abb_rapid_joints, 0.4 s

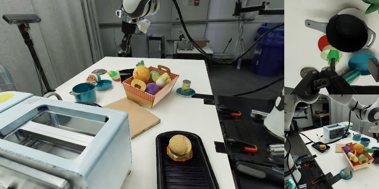R joints -12 30 -9 -91 5 138 -28, 715 -259 201, 25 -12 -96, -10 98 -15, 59. Camera 386 580 431, 24 -84 -49, -97 -26 -4
MoveAbsJ [-12.2,30.3,-8.9,-91.1,4.5,138.1,-28.3], vmax, fine, tool0;
g_MoveTo 59.2;

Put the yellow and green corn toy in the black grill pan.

MoveAbsJ [-14.4,41.8,-7.9,-79.4,8.7,142.1,-24.9], vmax, fine, tool0;
g_MoveTo 58.8;
